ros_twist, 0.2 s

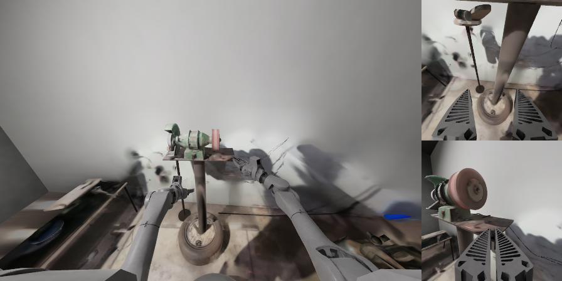R 625 -145 11, 86 50 -6, 51 -86 0, 10. L 520 213 -174, 75 -3 -66, -1 -100 4, 119. Base. Camera -111 23 490, 91 1 -41, 0 -100 0

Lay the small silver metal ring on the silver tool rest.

right_twist: {linear: {x: -0.008, y: 0.012, z: 0.019}, angular: {x: 0.01, y: 0.04, z: -0.01}}
right_gripper: {position: 0.006}
left_twist: {linear: {x: 0.004, y: -0.005, z: 0.017}, angular: {x: -0.02, y: -0.04, z: -0.03}}
left_gripper: {position: 0.079}
cmd_vel: {linear: {x: 0.000, y: 0.000}, angular: {z: 0.00}}
